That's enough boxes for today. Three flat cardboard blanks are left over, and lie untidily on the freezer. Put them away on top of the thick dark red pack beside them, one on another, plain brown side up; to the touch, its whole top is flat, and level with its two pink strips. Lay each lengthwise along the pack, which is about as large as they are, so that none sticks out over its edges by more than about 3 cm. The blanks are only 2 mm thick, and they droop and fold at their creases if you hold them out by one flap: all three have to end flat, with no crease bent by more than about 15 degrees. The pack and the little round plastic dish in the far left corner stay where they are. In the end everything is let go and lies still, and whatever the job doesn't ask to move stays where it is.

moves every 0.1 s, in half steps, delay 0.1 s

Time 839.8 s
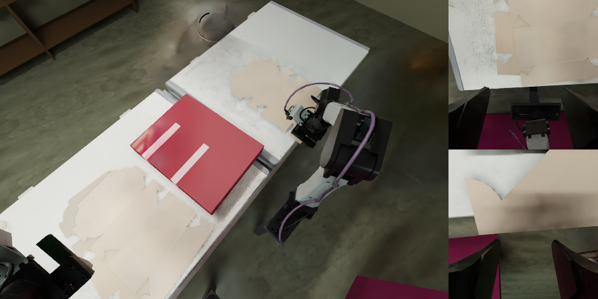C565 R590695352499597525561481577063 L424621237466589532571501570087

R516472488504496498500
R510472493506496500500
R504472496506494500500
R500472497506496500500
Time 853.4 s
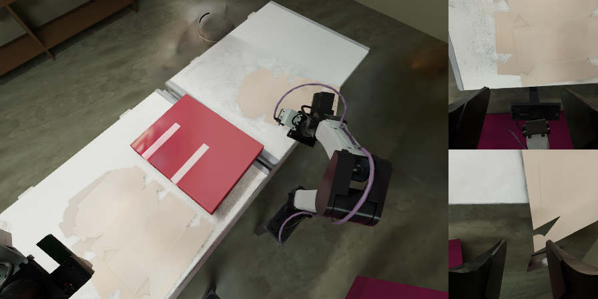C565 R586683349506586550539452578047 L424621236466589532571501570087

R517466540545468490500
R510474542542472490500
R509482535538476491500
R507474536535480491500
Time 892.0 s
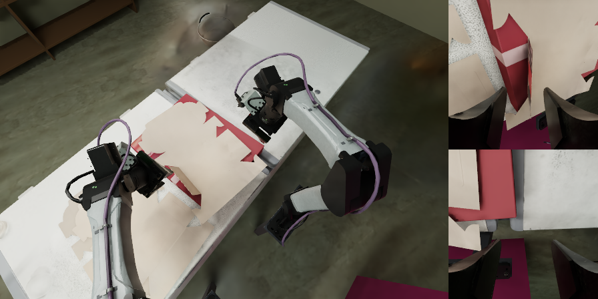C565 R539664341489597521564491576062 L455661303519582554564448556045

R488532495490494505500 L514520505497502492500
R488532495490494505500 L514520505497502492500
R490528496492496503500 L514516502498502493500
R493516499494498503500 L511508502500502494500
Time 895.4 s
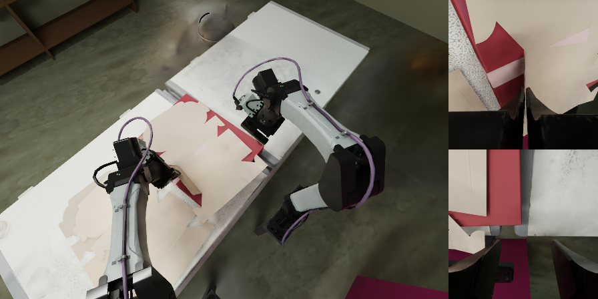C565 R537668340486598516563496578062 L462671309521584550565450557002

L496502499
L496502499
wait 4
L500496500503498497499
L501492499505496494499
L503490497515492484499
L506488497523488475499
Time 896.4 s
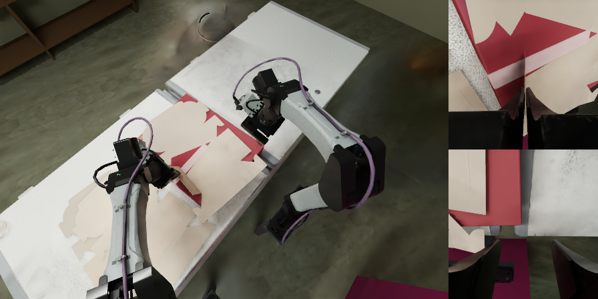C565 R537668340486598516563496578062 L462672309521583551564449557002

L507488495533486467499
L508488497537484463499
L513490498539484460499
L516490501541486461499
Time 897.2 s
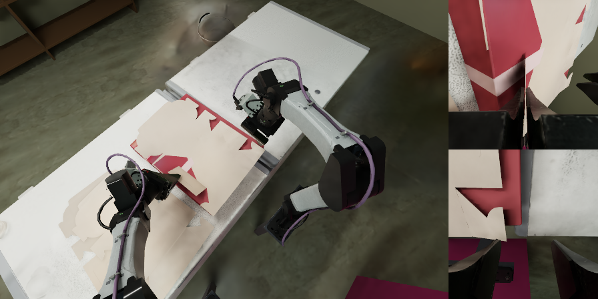C565 R537668340486598516563496578062 L461674308530555578535418545002

L513488501512500490499
L511488500510504493499
L511488500505506494499
L511488500507506495499
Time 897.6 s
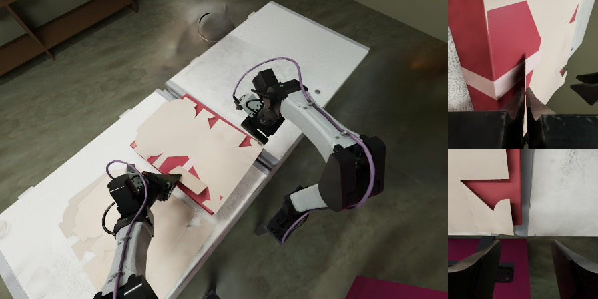C565 R537668340486598516563496578062 L462675309529552580532416543002

L513488498507506495499
L513488498507506495499
L513488498504506496499
L513488498504506496499
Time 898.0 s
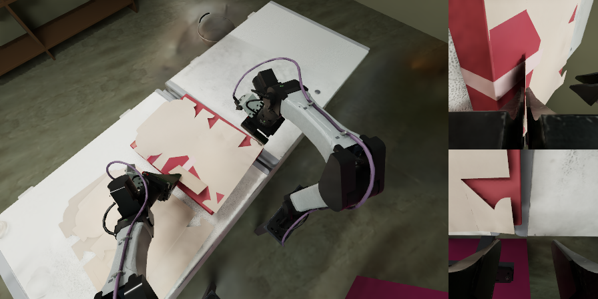C565 R537668340486598516563496578062 L462675309529551581531415542002

L510488498504506496499
L510488498503506497499
L508490500503504497499
L506492500
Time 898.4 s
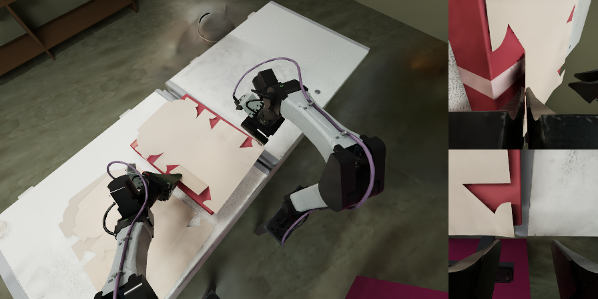C565 R537668340486598516563496578062 L463674308531550581531414541002

L501492499
L500494500
L500494500
L499494501
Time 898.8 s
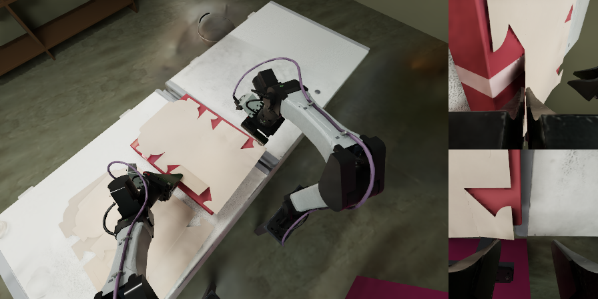C565 R537668340486598516563496578062 L463674308532550581531414541002

L499494501
L499494501
L499494501
L499494501
L499496501
L499496501
L499496501
R493510505 L499496501
R486520512 L499496501
R488530510 L499496501
R491536510 L499496501
R490534507 L499496501
R491530510506500503500 L499496501
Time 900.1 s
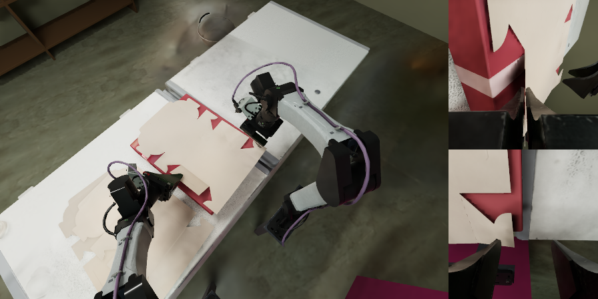C565 R537674340487598513563498578062 L463674308532550581531414541002

R489524515506500503500 L499496499501500501519
R489520515507500504500 L497496497501500501519
R491512513506500503500 L487488485501500501519
R491506510506500503500 L479484473500500500505
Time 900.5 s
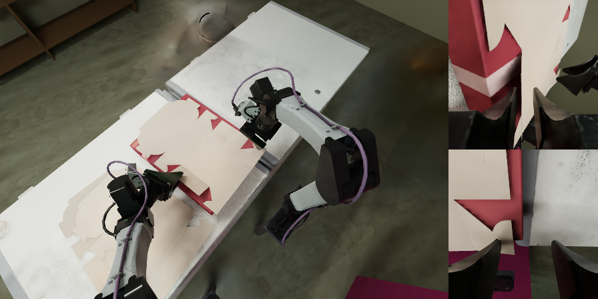C565 R537678340487598514563498578062 L463672308532548581531413539021

R491502510506500503500 L467474453497500500509
R492502509 L465474441494502500507
R493502507 L478486447492504500500
R493500507 L498494463480506507505
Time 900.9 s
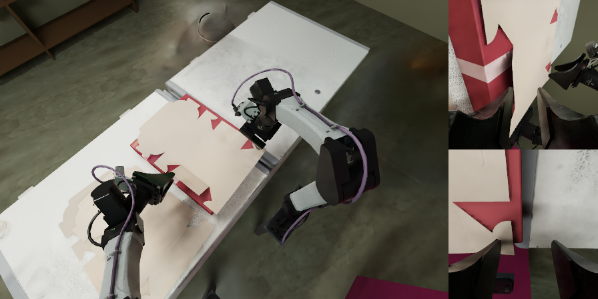C565 R536678341486598515563497578062 L456664302530547583530413538030

R493500507 L512498478471506514505
R496500504 L511498485461504524509
L511500488456502533507
L508518483446500538510
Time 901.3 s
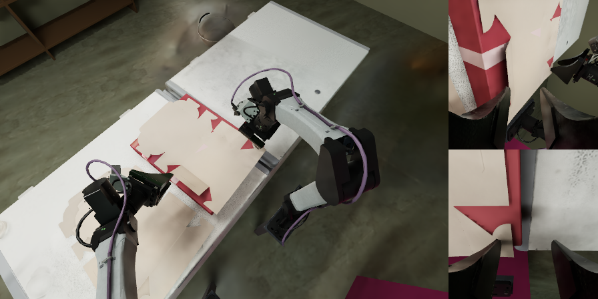C565 R536678342486598516563496578062 L458659302529556578538419544040

L505538474441496538506
L501554469437496540510
L499568466435496541507
L493576466438496538509
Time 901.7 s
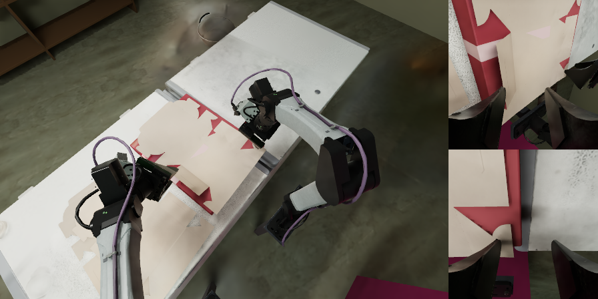C565 R536678342486598516563496578062 L462657303517573566550436558051

L487582467442496531505
L484582467447494528500
L483568471457496523500
L486562474464498519500
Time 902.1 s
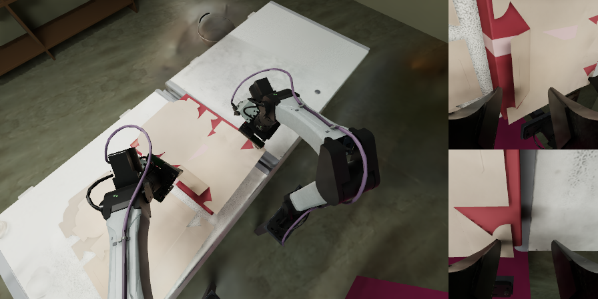C565 R536678342486598516563496578062 L463663301507585552556453569056

L486558477468500517500
L485554481472500515500
L488548484475500512500
L489542485479502511500
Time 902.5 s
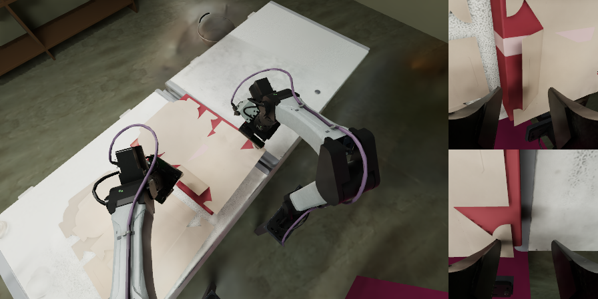C565 R536678342486598516563496578062 L462665300504587548556458571056

L488538486481502509500
L490538488481502509500
L491538486481502509500
L494534486483502506500
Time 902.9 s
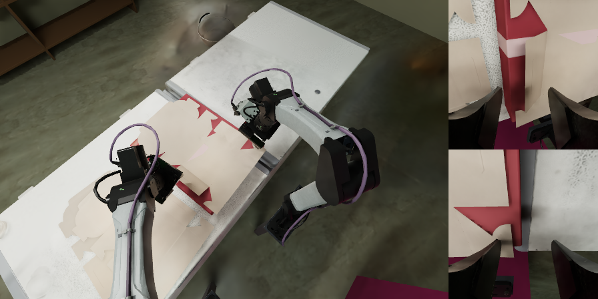C565 R536678342486598516563496578062 L461667300502589546557461572056

L495522487487502505500
L495508493494500503500
hold
hold
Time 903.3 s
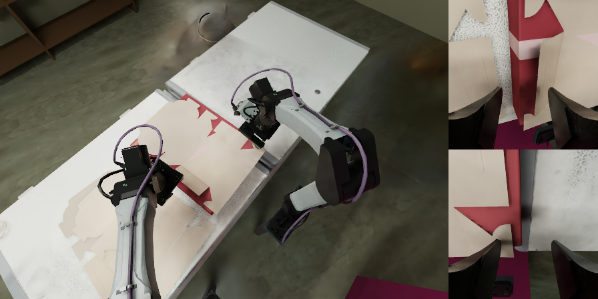C565 R536678342486598516563496578062 L461670298501591540558467574056

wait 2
L503512503
L503528503
L503538503
L501548501
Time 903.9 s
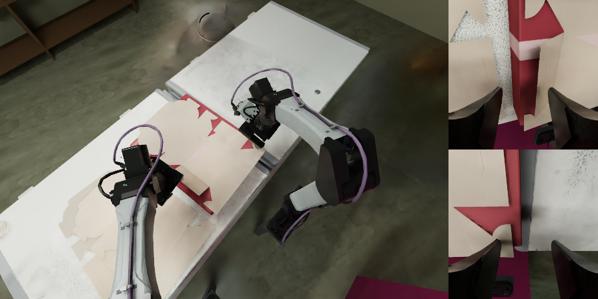C565 R536678342486598516563496578062 L461671298500591541559467574056

L503542500
L501538501
L500534503
L500536500
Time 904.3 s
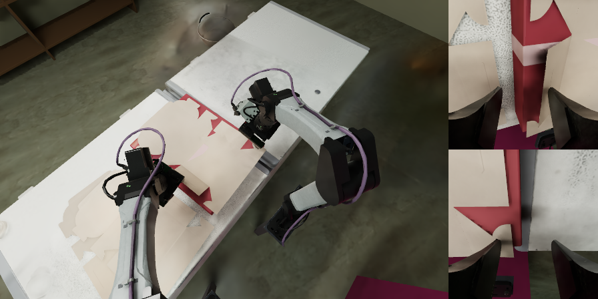C565 R536678342486598516563496578062 L461675298500591541559467574056

L501534499
L500534497
L500538494
L501540493
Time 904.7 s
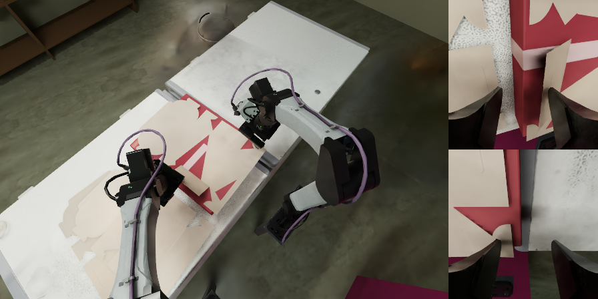C565 R536678342486598516563496578062 L461676299500591542559466573056

L502538491
L501534490
L501532490
L501532490494500497500
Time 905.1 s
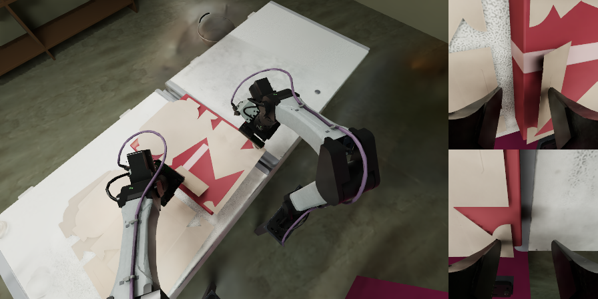C565 R536678342486598516563496578062 L460677299500590543559466573056

L502532489494500497500
L502530489
L502526489
L501518490
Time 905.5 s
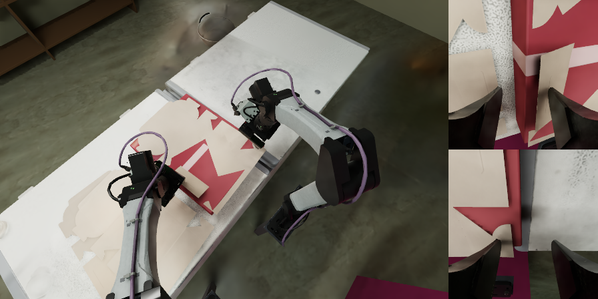C565 R536678342486598516563496578062 L461679299500591542559466573056

L501510493
L501504493
L503502494
L503502494
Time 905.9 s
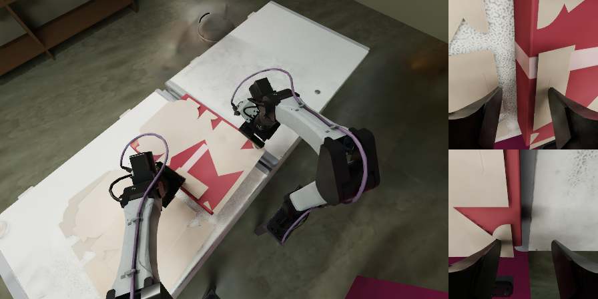C565 R536678342486598516563496578062 L461681299500591541559467574056

L503502494
L503502494
L503502494
L501500496
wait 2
R500486500 L500484500
R500472500 L500470500
R497446503 L500444500
R497420506 L499418504
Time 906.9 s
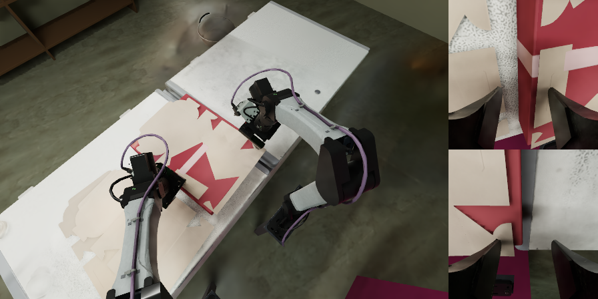C565 R536677341486598515563497578062 L461681297501592538559469575056

R479430497 L489420500507500501500
R462454479 L477432495511500502500
R444478457 L469448477510500504500
R434484456497504500500 L463446469513498504500
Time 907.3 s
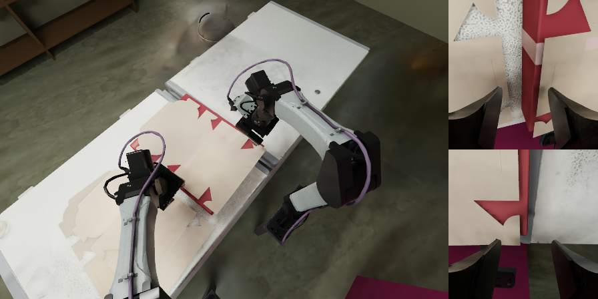C565 R530670339485598515560497580062 L459677294502594533559472576056

R436484460499508501500 L466446466513500504500
R435484462499510501500 L467450465512502505507
R432486462500510503500 L469454463510502504507
R431486466500510503500 L470458464510502504505
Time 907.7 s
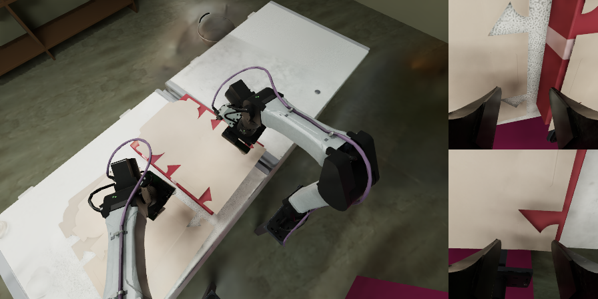C565 R518670331485598513559499581062 L453676286500595532558474577062

R428486469499510504500 L469458463509502505500
R424488471497512503500 L469456463509504505500
R427494471496510502500 L470458464509504505500
R425496466497510500500 L470458462509504505506
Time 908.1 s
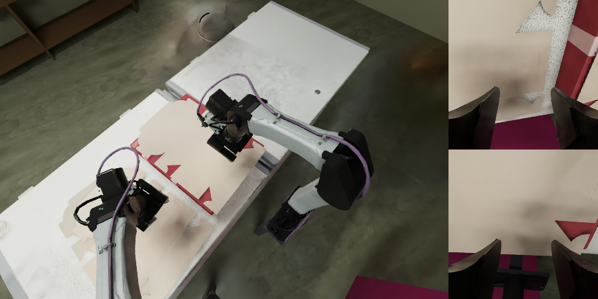C565 R506669324482598511558501581062 L448675279498595530558477578063

R425496466497510500500 L470460459509502505506
R425494469499510501500 L471460460509502505500
R424494468497510503500 L470462462507502507500
R424494468496510502500 L470462462507504507500
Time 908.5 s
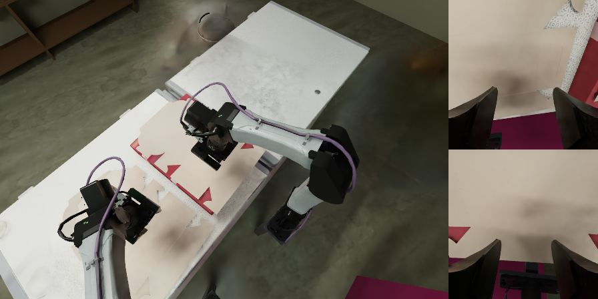C565 R493669315482598508558504581062 L442675270497596527558480579068

R424496468496510502500 L470464462507504507500
R422496467496508502505 L469464460507504507507
R423498462496508502505 L467464459506504508507
R425496464496508502500 L469464460506504508500
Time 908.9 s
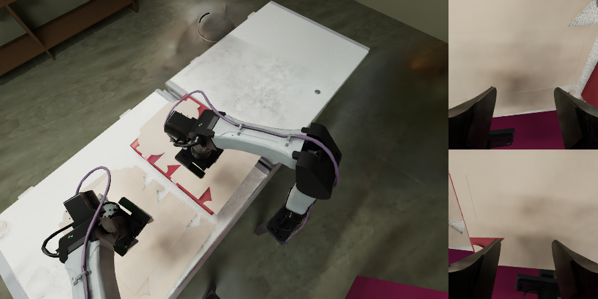C565 R483669310480598506559507581066 L437674263497597524559482579074

R422498464496508502500 L470466459506502508500
R422498464496508502500 L468468457505502510500
R425500464497508500500 L468468457505502510500
R425502461496506499500 L466468458505504510506
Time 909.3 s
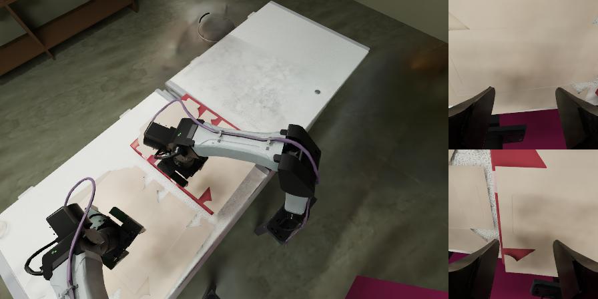C565 R469669302478598504559510580066 L431674254496598522559485580075

R423502459496506499500 L465468455503504511506
R426502462496506499500 L465468455503502511500
R428504461494506500500 L465470455503502511500
R427504458494506500500 L464472453502502513500
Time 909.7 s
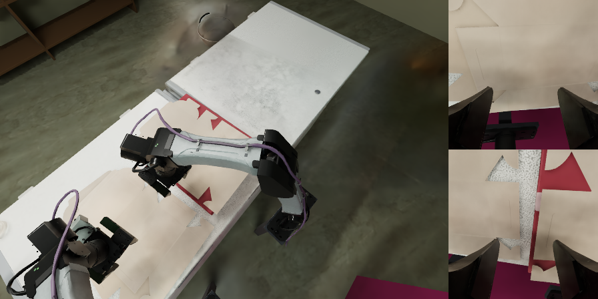C565 R457669295477597502558512580066 L426674247495598520559487580080

R429506459494506500500 L465472455502502513500
R426510457494504497500 L465478455501504514506
R427512455494504497500 L464484453499504513506
R430514455493504496500 L465486455499502513500
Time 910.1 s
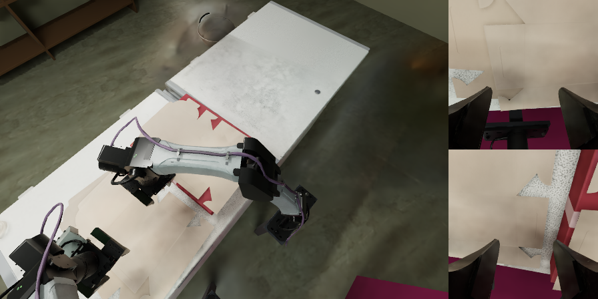C565 R445669289475597501558514580066 L422674240495598518559488580085

R447532460494504495500 L469498466501502514500
R462544468494504495500 L476510478502502513500
R473550476495504493500 L477516490503502514500
R474546481497504494500 L469510499505500515500
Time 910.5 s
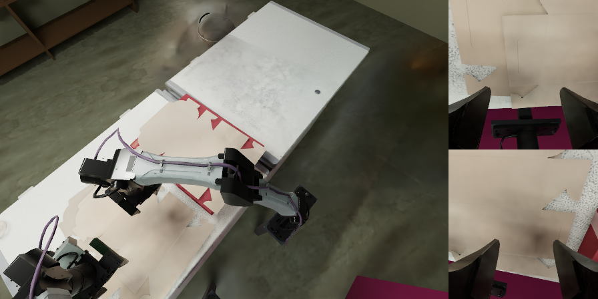C565 R438674284476597500559515580066 L422678234497599515560489579085

R471534484 L465502503506500517500
R480530490 L468500506506500517500
R486528495 L472502507505498515500
R489530498 L475502507505498513500
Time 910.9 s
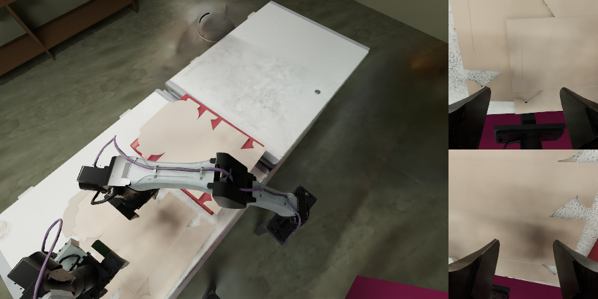C565 R436677282477597499559514579066 L421681233495599516561490579085

R490536499 L472500507505498513500
R490540499 L473502508505498513500
R489538498 L475504507505498513500
R487534499 L476502505503498511500
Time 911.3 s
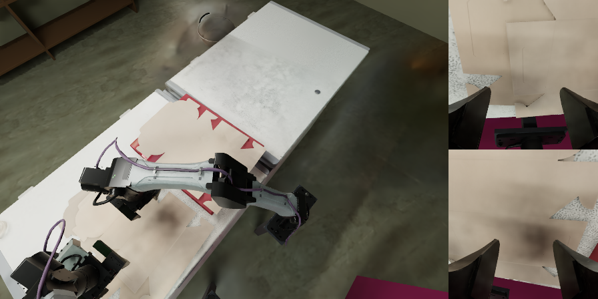C565 R437680282479598499559514579066 L421683234495598516561490579085

R487526499 L475498507503498511500
R486520498 L475494507503496511500
R486516498 L476492505503496511500
R487514499 L476492505503496511500
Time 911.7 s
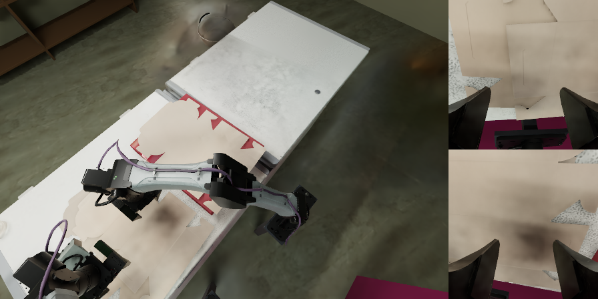C565 R436681282478598499559514579066 L421683234494598517561490579085

R489514498 L479492505503496511500
R490516499 L480492504503496508500
R490514499 L486492503502498507500
R493516499 L490492502503498506500
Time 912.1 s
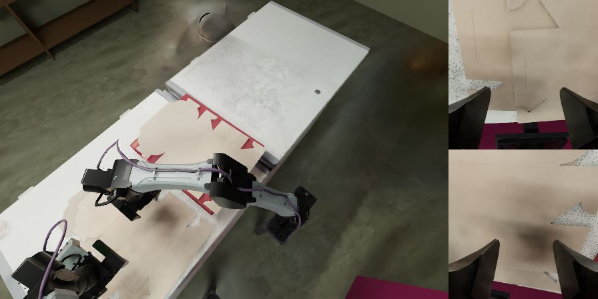C565 R435681282477597499560515579066 L419683234491598517561492579085

R496514499 L493492505
R499506499 L496492504
L497492503
R499494499 L499492501
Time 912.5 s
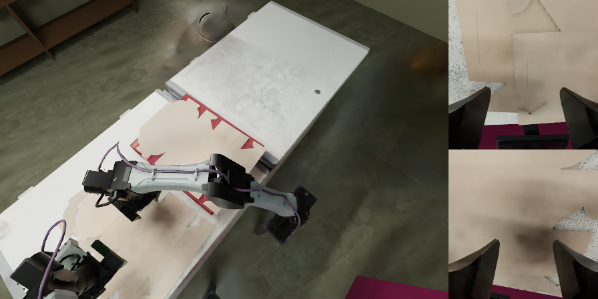C565 R435684282478598499560514579066 L418683234490598517561492579085

R500494500 L499492501
R500494500 L499494501
R500494500 L499494501
R500494500 L499494501
R500494500
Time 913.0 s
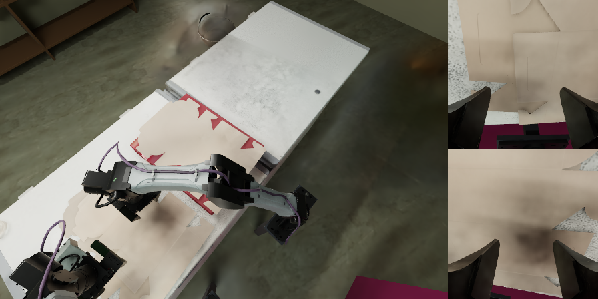C565 R435684282478598499560514579066 L418683234490598518561492579085

R500494500
R500494500
R500494500
R505510510
R508520515
R511528521499498501500
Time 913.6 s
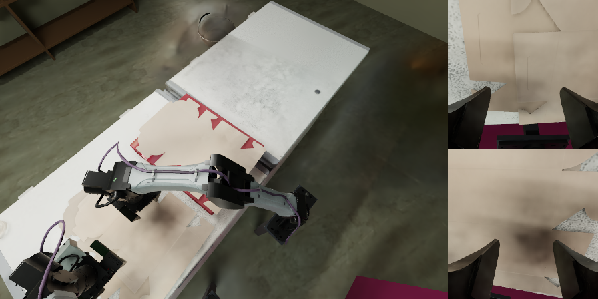C565 R436686282479598499560514579066 L418683234489598518561492579085

R508520521
R500504524500496508500
R494488522502496510500
R494490519502496510500
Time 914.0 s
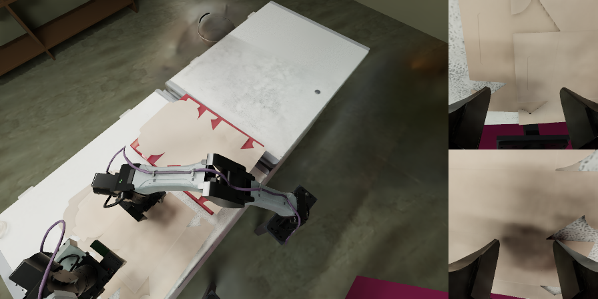C565 R438691282481598498560513579066 L418683234489598518561492579085

R494496519502496510500
R492502517503496508500
R494508519502498507500
R494512519502498507500
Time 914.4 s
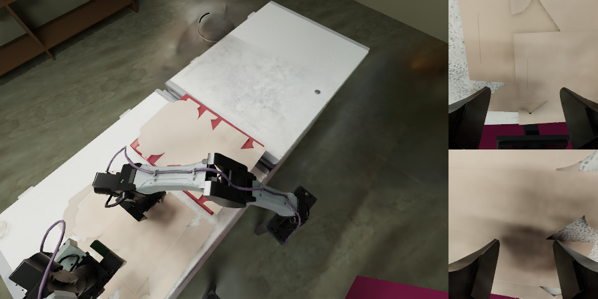C565 R438691282480598498560514579066 L418683234489598518561492579085

R492512517502498507500
R492512517503498506500
R494512519
R494512519
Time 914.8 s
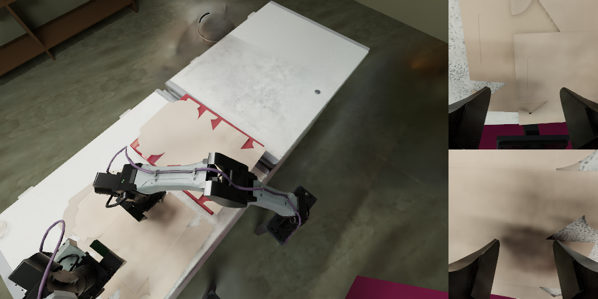C565 R438691282479598498560514579066 L418682234489598518561492579085

R494512519
R492512517
R492512517
R492512517
R492512517
R494512516
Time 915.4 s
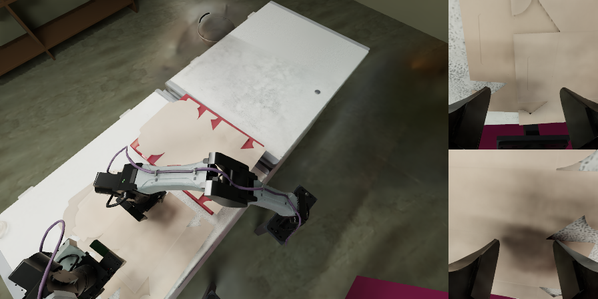C565 R438691282479598497560515579066 L418682234489598518561492579085

R492512517
R494512516
R492512517
R492504517
R492496514
R488496510
R485496505
R480496501
R480498495
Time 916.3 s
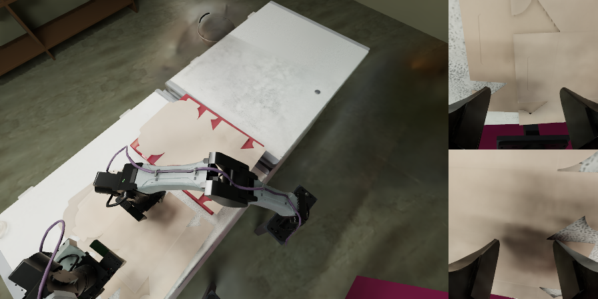C565 R436690283477597497559516579066 L418682234489598518561492579085

R484502491
R489506485
R491506483
R495504479503500494500
